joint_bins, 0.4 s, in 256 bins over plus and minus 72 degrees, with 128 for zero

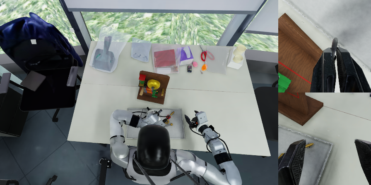R joints 43 -74 -35 -36 74 12 12, 248 -225 146, 81 37 -46, 41 -91 0, 60. L joints -83 28 -86 -25 46 60 -91, 265 -6 80, 43 -1 -90, -61 74 -30, 5. Camera -33 51 1038, 41 2 -91, 4 -100 -1

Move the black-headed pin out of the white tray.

128 128 128 128 128 128 128 183 108 109 121 161 89 160 128 0
